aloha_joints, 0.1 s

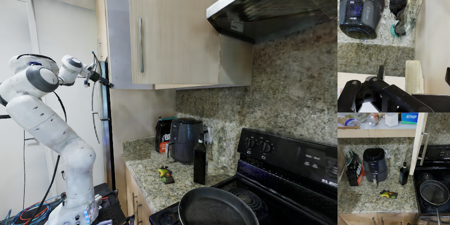R joints 8 -34 49 -102 -29 103 64, 297 397 601, 82 -17 -54, 17 98 -5, 88. Camera -45 -742 539, 62 78 -13, 78 -62 -1
[0.135, -0.590, 0.849, -1.780, -0.505, 1.801, 1.113, 1.00]

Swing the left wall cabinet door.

[0.133, -0.585, 0.851, -1.769, -0.502, 1.796, 1.107, 1.00]
